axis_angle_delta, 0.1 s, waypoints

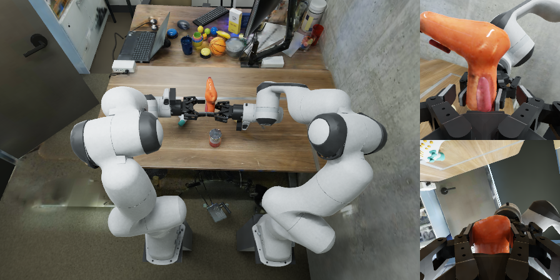R 502 48 254, 11 99 -7, -95 12 27, 47. L 498 74 281, 9 -99 -9, -96 -11 27, 85. Camera -125 44 1156, 46 0 -89, 1 -100 1

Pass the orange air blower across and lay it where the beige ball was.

right position: -1.0 -4.8 -0.5; rotation: -0.96 0.16 0.24 1.8; gripper: 0.7
left position: 0.0 4.8 0.4; rotation: 0.12 -0.30 0.95 0.7; gripper: 8.5
